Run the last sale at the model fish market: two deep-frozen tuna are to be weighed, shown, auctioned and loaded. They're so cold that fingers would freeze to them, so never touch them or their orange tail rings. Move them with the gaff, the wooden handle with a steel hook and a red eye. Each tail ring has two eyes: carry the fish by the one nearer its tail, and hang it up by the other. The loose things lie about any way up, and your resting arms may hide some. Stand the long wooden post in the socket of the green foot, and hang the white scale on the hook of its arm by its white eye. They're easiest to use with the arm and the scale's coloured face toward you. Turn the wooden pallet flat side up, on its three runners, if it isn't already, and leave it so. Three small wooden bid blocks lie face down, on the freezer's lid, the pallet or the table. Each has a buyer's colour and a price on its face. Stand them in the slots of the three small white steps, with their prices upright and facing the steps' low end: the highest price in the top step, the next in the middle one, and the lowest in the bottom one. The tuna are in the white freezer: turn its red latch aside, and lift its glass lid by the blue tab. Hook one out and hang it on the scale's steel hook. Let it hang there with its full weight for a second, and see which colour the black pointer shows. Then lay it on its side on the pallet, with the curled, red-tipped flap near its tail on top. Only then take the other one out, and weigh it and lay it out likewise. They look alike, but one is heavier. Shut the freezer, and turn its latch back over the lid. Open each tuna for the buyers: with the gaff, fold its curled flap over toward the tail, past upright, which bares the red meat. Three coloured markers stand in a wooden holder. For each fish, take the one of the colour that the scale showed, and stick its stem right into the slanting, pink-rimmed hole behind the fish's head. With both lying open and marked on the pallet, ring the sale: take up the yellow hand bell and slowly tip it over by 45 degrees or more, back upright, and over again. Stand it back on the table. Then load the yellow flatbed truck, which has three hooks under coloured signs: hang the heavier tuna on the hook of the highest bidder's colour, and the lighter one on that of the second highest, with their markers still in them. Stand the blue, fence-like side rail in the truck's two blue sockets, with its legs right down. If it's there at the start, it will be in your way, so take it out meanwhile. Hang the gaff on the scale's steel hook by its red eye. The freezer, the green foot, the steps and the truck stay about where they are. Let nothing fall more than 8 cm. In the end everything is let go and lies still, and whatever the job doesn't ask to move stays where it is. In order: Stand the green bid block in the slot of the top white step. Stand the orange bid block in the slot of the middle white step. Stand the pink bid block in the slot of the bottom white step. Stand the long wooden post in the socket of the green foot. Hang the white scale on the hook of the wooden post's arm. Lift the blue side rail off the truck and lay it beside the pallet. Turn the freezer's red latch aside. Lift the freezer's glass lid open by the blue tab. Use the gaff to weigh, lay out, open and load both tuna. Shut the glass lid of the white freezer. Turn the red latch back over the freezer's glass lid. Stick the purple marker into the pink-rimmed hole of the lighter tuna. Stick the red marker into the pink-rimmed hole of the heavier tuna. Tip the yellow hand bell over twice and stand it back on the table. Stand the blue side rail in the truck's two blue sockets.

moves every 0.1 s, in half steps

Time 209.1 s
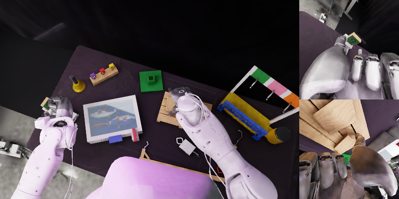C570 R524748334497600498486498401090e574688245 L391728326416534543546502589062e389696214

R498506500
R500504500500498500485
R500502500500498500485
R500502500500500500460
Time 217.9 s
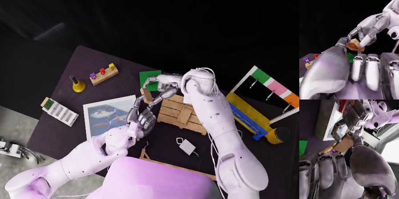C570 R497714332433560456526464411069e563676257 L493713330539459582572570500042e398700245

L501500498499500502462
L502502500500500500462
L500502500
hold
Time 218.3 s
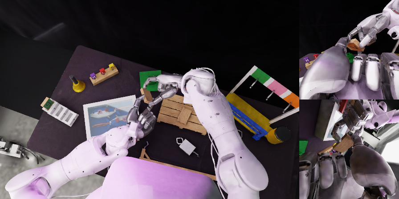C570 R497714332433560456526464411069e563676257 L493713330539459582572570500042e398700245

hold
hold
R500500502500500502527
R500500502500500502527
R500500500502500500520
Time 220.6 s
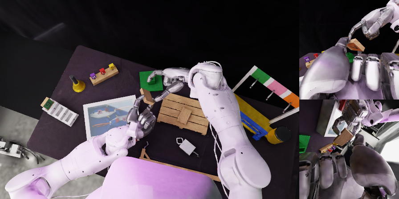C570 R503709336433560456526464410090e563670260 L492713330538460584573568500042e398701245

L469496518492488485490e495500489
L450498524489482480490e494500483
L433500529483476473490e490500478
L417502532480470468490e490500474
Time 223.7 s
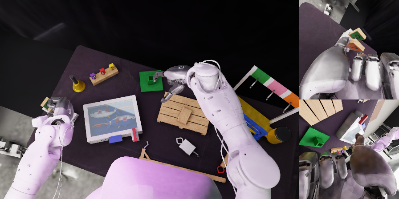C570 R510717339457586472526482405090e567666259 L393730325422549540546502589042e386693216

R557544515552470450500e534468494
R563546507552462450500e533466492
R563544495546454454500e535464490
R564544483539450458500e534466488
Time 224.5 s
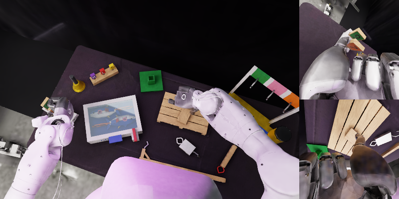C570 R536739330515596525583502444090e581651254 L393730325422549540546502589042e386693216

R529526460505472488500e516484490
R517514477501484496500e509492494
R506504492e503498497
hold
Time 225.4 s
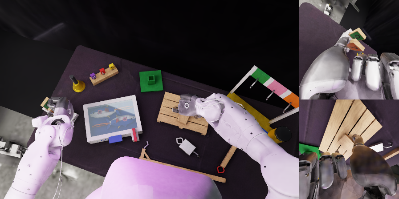C570 R540743327516595528588499453070e583650253 L393730325422549540546502589042e386693216

R503516503500498500491
R501514504e479492513
R504520509e473494517
R502514508
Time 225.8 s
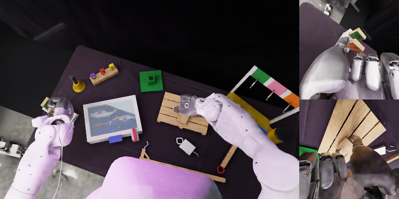C570 R541747328515595528589499454064e579651256 L393730325422549540546502589042e386693216

R500508502
R500506500
R500506500500500500484
R500506500500500500484e487494507
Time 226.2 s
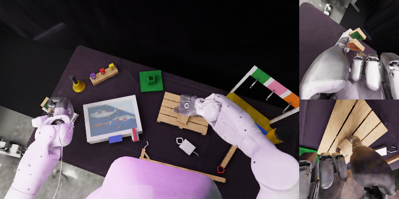C570 R541748328515595528589500454052e579651256 L393730325422549540546502589042e386693216

R500506500500500500460e487492507
R502502500500500498460
R502502500500500498462
R502502500500500500462
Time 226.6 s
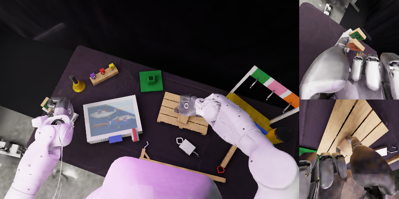C570 R541748328515595528589499454042e577650257 L393730325422549540546502589042e386693216

R502502500500500500462
hold
hold
R500490500
R500478500
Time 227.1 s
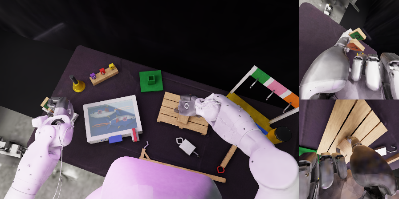C570 R541748328515595528589499454042e577650257 L393730325422549540546502589042e386693216

R500482500
R502482500
R500474502
R500472502
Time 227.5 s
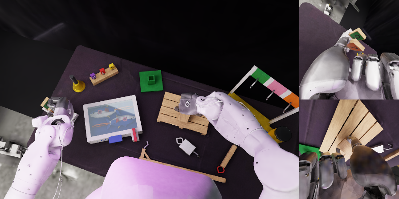C570 R541743328516595528589499454042e579647256 L393730325422549540546502589042e386693216

R500472500e496470501
R500476500e494472501
R499486502
hold
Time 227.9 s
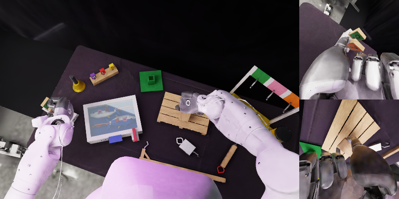C570 R541739328516595528589499454042e578642256 L393730325422549540546502589042e386693216

hold
hold
R495502497499502502490e500504500
R481508490494508508490e504514499
R462516480487516515490e509526496
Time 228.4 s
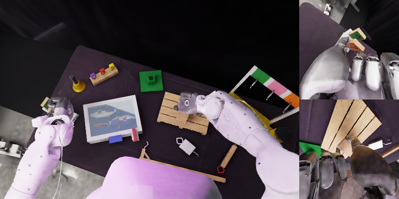C570 R538740326512596524587501450042e579645256 L393730325422549540546502589042e386693216

R447520469480522521490e513538493
R436520458474528527490e518548489
R430516449467532533490e521556485
R427508444459534535490e522562480
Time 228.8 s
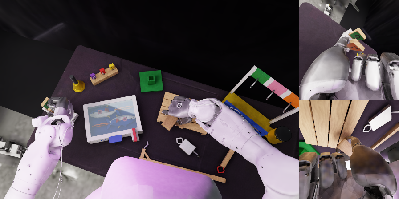C570 R522743316493600501572506431042e583655253 L393730325422549540546502589042e386693216

R428498439454534538490e523568474
R433484436448532541490e523568468
R444468437444530540490e524568461
R455452441444526542490e522566454
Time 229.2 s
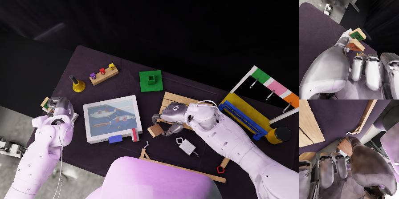C570 R509739304464589471555495417042e587668247 L393730325422549540546502589042e386693216

R470440443445522544490e523562449
R487432447446518542490e520556446
R503426454450512541490e519550444
R519424460456508539490e517542444
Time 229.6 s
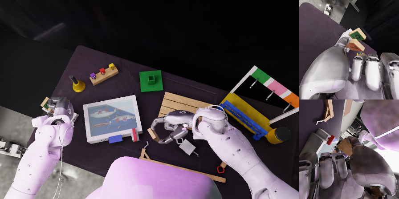C570 R506723293434554448548477415042e592681235 L393730325422549540546502589042e386693216

R528426464464506538490e516534447
R536434469469504534490e515528449
R539442472474502529490e510522456
R534452477480500521490e508516465
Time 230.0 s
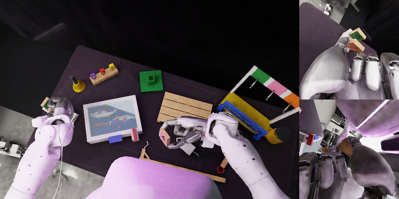C570 R514706286422519440553469421042e595688224 L393730325422549540546502589042e386693216

R527466483487500515490e506510474
R516482490494500510490e505506485
R505494497e501502496
hold
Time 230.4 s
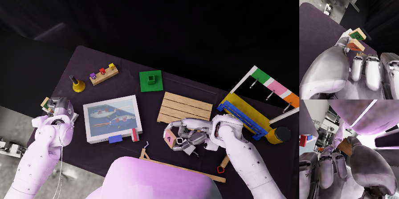C570 R517703284421512439555469422042e595689221 L393730325422549540546502589042e386693216

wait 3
L498508500
L498514500
L498514500
L498514500
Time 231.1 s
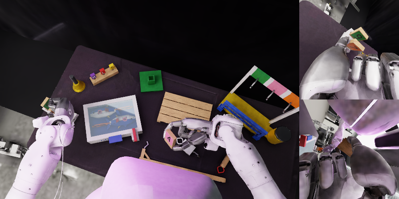C570 R517703284421511439555469422042e595689221 L393733325422549540546502589042e387694215

L498512500e517516494
L498510500e517518494
L500510500
L500508500
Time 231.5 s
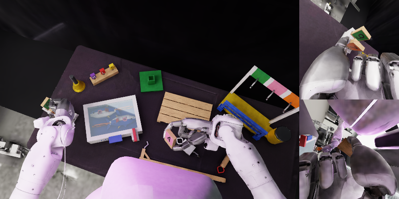C570 R517703284421511439555469422042e595689221 L393735325422549540546502589042e389696215

L500508500
L500508500
L500508500
L500508500
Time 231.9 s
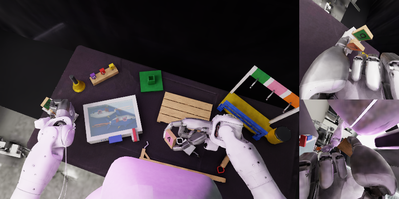C570 R517703284421511439555469422042e595689221 L393737325422549540546502589042e390696215

L500508500e512510497
L500508500e512512497
L500508500
L500506500
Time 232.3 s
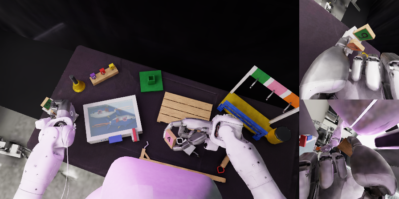C570 R517703284421511439555469422042e595689221 L393738325422549540546502589042e391698214

L500506500
L500508500
L500506500
hold
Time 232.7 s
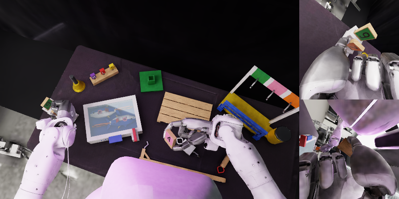C570 R517703284421511439555469422042e595689221 L393740325422549540546502589042e391698214

hold
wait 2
L500500500500500500526
L500500500500500500526
L500500500500500500520
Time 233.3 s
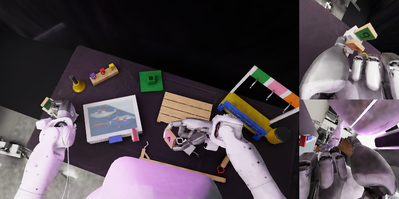C570 R517703284421511439555469422042e595689221 L393740325422549540546502589059e391698214

hold
hold
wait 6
L515492494e503502497
L540474480e508506490
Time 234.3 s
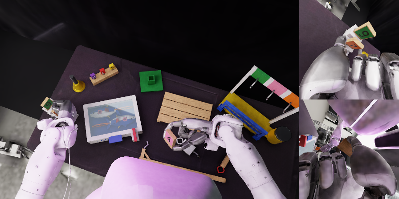C570 R517703284421511439555469422042e595689221 L396738324422548540547502588062e392698214

L542472478e509506487
L520490489e505502495
L503500497
hold
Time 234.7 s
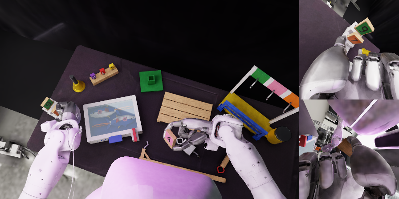C570 R517703284421511439555469422042e595689221 L400735322422549540547502588062e393699212

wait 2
R494508499503500495490e500498502
R481532498514496482490e501490512
R468560497527494467490e501482522
R466576496535490459490e502476526
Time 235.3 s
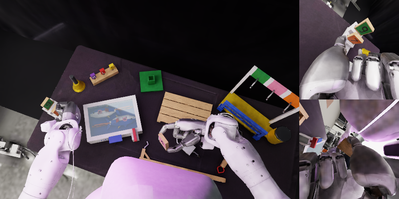C570 R512713283428534440553471420042e596686224 L400735322422549540546502589062e393699212

R474584496543486457490e501472531
R483580498548484460490e503470528
R492568500545482464490e502472524
R499548502537484473490e501478520
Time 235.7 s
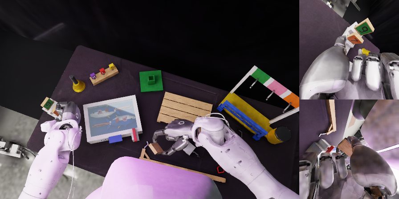C570 R509729282450571450556482419042e596680230 L400735322422549540546502589062e393699212

R500526502523490486490e501486512
R500510502509496496490e501494504
hold
hold
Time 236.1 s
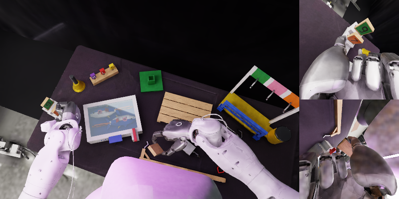C570 R509731283455577454558486420042e596679231 L400735322422549540546502589062e393699212

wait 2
L509496502503506503500e498498499
L535488510509522512500e489490497
L576478517519544520500e479480497
L620474510526564523500e470470497
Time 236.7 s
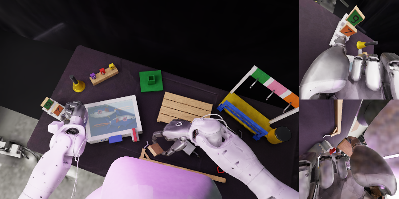C570 R509731283455577454558486420042e596679231 L408733324427538557562500579062e390697212

L661478486527578520500e467464498
L693486447526588512500e465458498
L705494403519594504500e463454501
L698500366511594495500e466454502
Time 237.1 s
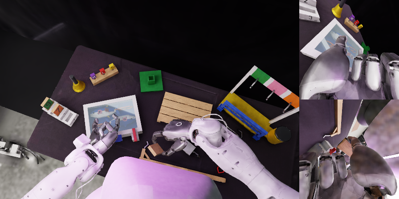C570 R509731283455577454558486420042e596679231 L454729309486517598599496515062e382687211

L672500341503586487500e470458505
L632496341498572484500e476464504
L589492367495554487500e482472504
L548494418496532491500e489482505
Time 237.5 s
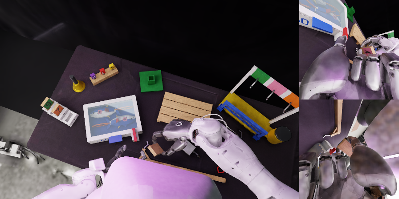C570 R509731283455577454558486420042e596679231 L479728280535517592593485467062e377680212

L516498472499512496500e496494501
L503500495
hold
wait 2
L510492500506508499500e498502511
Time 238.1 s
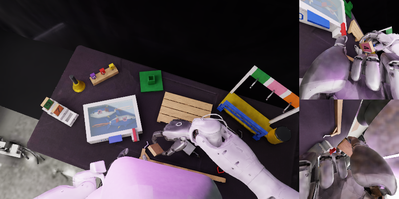C570 R509731283455577454558486420042e596679231 L481728278539516591592484463062e377679214

L534476498517530494500e498506535
L551466492528554489500e498510562
L546470485529562493500e497504573
L529482483522554499500e497498566
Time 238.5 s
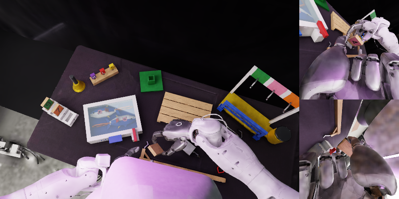C570 R509731283455577454558486420042e596679231 L490722275571498570570490429062e377681225

L512492489513536501500e500496543
L503498497504514501500e500498516
hold
hold
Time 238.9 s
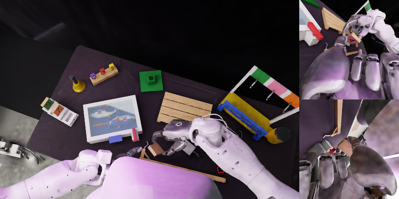C570 R509731283455577454558486420042e596679231 L491721275579496562561493421062e377680229

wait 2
L505500505
L511500510
L511500510
L510500508500498498500
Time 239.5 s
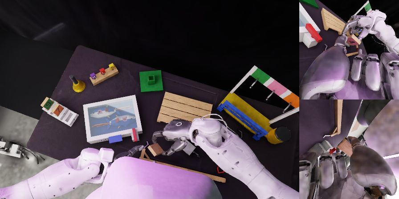C570 R509731283455577454558486420042e596679231 L493721276578495562562493422062e378683230

L505500505
L505500505
L508500506
L507500504
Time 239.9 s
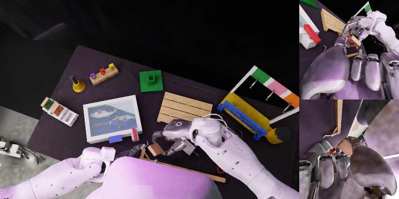C570 R509731283455577454558486420042e596679231 L494721277578495562562493422062e379684229

L505500505
L505500505e503502512
L507500504e501500512
L505500505
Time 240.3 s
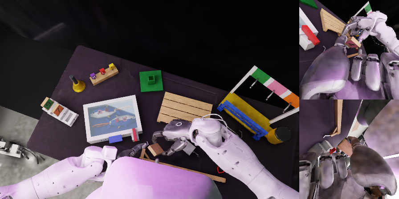C570 R509731283455577454558486420042e596679231 L496721279578495562562493422062e380685231

L505500503
L505500503
L505500505
L505500505
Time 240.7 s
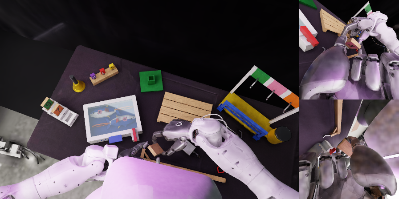C570 R509731283455577454558486420042e596679231 L497721280578495562562493422062e381686231

L505500505
L507500504
L505500503
L502500501498500499460
